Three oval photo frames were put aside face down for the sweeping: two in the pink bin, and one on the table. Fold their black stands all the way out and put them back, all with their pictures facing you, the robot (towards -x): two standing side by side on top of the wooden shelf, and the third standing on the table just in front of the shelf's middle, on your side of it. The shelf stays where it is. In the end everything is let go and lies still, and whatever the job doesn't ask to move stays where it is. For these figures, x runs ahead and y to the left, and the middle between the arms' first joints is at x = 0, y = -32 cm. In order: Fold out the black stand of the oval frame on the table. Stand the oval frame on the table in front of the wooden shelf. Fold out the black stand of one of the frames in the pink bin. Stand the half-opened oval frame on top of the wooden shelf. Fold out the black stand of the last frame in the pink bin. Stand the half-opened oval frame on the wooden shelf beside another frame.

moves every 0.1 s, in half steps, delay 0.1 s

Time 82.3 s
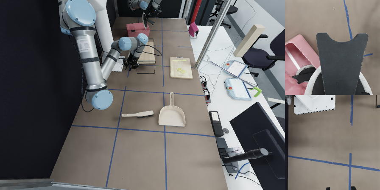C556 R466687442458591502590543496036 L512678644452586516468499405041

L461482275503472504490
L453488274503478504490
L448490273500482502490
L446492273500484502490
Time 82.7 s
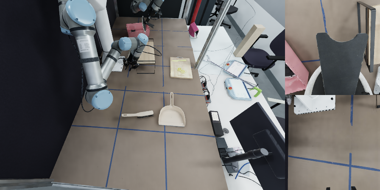C556 R466687442458591502590543496036 L508675617448585510480500402041

L446494273500486500490
L444494273500486500490
L444494273500486500490
L444494271500486500490
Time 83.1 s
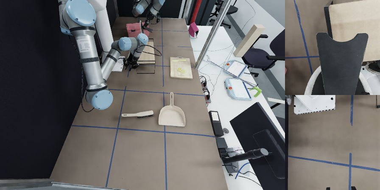C556 R466687442458591502590543496036 L502675590448585507486500401041

L444494273500486502490
L444494273500486502490
L449502291500488502490
L453508307501490504490
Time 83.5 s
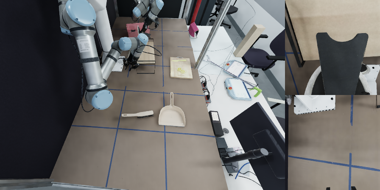C556 R466687442458591502590543496036 L495674563447585504492500400041

L458522328501494506490
L462534344501496508490
L471544365500498512490
L477552380500498514490
